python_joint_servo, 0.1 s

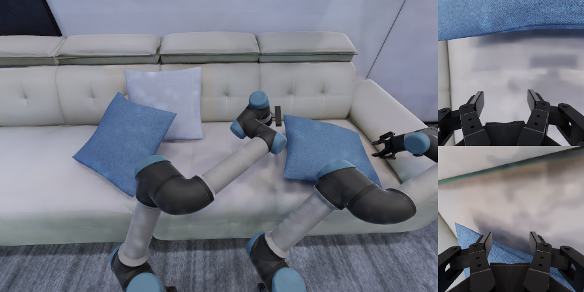R joints -246 -51 46 -81 -54 33, 555 -815 92, 52 29 -81, -85 25 -45, 51. L joints -230 -60 57 -116 -85 50, 638 -270 153, 37 -32 -87, -91 9 -41, 60. Camera -200 0 850, 73 -2 -69, -3 -100 0
right.servo_j([-4.292, -0.896, 0.807, -1.416, -0.945, 0.579])
right.gripper.move(0.051)
left.servo_j([-4.015, -1.054, 1.002, -2.021, -1.490, 0.879])
left.gripper.move(0.060)

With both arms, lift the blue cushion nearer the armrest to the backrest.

right.servo_j([-4.301, -0.932, 0.900, -1.477, -0.944, 0.589])
left.servo_j([-4.025, -1.047, 1.031, -2.062, -1.492, 0.895])
